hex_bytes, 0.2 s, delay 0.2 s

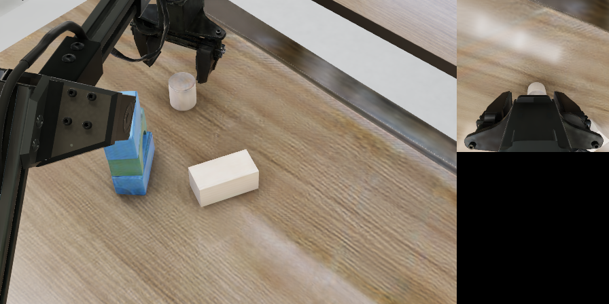R -52 541 554, 0 100 1, 92 0 -40, 52. Camera 596, 0 78 62, 100 0 0

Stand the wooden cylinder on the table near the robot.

80B8007FA7FF7F9801000
